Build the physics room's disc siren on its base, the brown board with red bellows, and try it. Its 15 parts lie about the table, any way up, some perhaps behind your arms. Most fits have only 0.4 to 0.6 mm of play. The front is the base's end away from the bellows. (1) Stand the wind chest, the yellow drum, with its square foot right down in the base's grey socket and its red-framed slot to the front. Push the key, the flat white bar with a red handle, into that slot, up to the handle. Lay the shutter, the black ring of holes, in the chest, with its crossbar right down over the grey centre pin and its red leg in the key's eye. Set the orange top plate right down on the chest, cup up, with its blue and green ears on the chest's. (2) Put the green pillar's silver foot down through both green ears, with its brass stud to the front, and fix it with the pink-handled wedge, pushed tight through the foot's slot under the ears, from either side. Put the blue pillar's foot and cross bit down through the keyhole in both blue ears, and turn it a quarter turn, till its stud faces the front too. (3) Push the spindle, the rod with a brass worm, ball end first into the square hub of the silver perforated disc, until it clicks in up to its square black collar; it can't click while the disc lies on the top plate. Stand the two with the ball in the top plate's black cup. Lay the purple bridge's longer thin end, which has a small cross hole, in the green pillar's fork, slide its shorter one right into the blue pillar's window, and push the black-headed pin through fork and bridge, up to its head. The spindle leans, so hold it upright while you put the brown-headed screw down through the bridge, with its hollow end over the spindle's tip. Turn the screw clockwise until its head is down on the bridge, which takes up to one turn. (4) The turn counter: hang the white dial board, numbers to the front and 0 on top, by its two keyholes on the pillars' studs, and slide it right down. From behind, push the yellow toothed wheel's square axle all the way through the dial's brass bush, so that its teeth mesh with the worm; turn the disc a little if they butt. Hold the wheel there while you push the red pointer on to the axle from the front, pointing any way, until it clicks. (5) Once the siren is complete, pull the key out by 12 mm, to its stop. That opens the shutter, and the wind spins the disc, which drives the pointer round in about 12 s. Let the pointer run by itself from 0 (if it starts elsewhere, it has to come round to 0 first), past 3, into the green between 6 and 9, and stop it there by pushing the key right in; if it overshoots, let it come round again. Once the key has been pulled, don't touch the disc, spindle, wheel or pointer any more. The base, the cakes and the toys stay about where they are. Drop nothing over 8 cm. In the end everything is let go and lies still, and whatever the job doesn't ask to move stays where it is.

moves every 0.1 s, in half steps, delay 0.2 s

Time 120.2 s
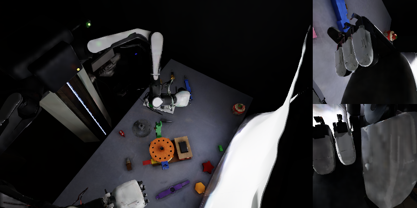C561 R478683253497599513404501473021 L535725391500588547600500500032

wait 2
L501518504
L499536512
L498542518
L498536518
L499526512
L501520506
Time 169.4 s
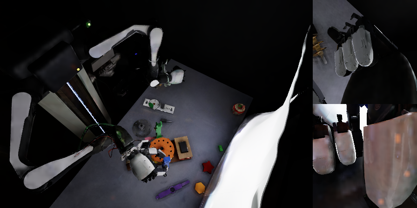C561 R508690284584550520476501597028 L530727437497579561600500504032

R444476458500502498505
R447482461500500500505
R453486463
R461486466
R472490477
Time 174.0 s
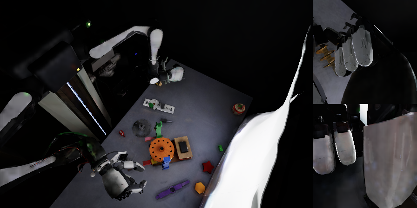C561 R489682269584550520476502597029 L530727441498579561600500504014

hold
R498510481498494500506 L491492484493504503490
R496520464495488497506 L483482465487506505490
R486532445492484500506 L477472449480510508490
R480538436488480506505 L477464441478510507490
R479534438490480508505 L478460446478510507490
R478528446492480508505 L476460443476510507490
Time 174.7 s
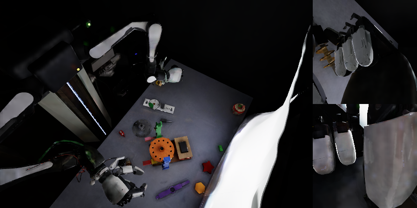C561 R488687263581549531462506592030 L524724431496587550600506497014

R480522454494478509505 L476458443476510507490
R481522459493478511505 L475460441476512505490
R482518461495478511505 L475460439476512505490
R485514466497478514505 L473462438476510507490
R486512470497480514505 L475466441476510507490
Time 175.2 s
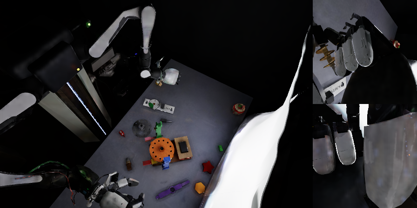C561 R485692256570555545442506582030 L517716417494595532598511486014

R490510471497480514505 L475470441474510506490
R494510472498478516505 L473472438474512506490
R496510472498482516505 L474474443476510507490
R501514467497486520500 L473476440476510507490
R507518469499488522500 L470480436473512508490
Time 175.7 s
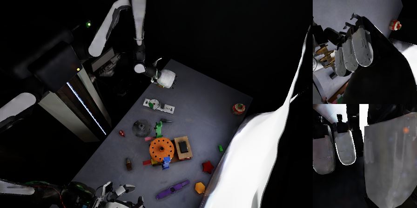C561 R483694252552564557428498569031 L510711402489599512596514475014

R511518472499490522500 L473482440476512507490
R519524472499496524500 L470488442476512507490
R528528469496502526500 L470490436473512508490
R530526476499504524500 L470492442477512509490
R532526487497506524500 L469496439477512509490
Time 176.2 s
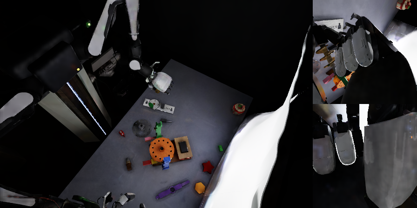C561 R486699245536573558425485565031 L503708386482598491592513463014

R525518491494508515500 L482500463487508505490
R531522489488510516500 L477502456485510505490
R531526489490510518500 L474504451480510508490
R540530497491512521500 L465508437475512509490
R547534503489514522500 L463512436477514509490
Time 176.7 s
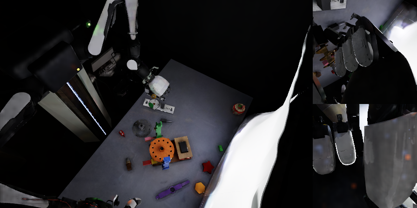C561 R491704242529580552433478571031 L499707376478595477589511457014

R546532506489512520500 L463514438479514510490
R547534519488512516500 L461518438477514511490
R550538522485514513500 L460520433475514511490
R546538525482512514500 L465520439479514510490
R546544539481510510500 L461522436477514509490
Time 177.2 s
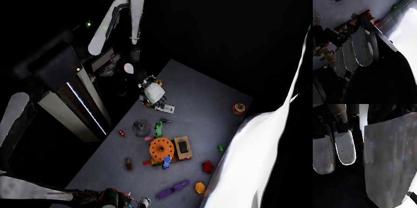C561 R500711241523589539446478581031 L491709361468586461584507447014

R547548546478512507500 L461524436475514511490
R542548549480510508500 L462524440477514509490
R528532539488504506500 L473520465488510506490
R521522534491502502500 L478516472492506506490
R517520524490504500500 L481514475492506506490
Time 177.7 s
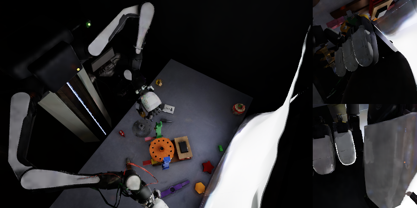C561 R510720250520595523455489589031 L484712348459576449579501438014

R515522522490504500500 L485512476491506504490
R514520528492502500500 L486510478493504503490
R515516526494502499500 L487510485495504503490
R512512519494502499500 L490512490
R507510514 L495514495
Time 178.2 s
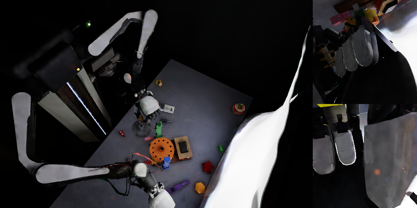C561 R513724254522596515458495591031 L482714344456572447577500436014

R506510512496500499500 L496514499
R508508512496500499500 L494514499
R507510514496502499500 L494514499
R506508512 L496512499
R502506509 L496508499
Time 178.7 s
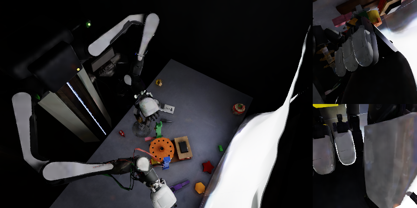C561 R515725256524596512459499591031 L482716343456572446577499436014

L498504498
hold
hold
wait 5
L500502500498500502490
L500506500
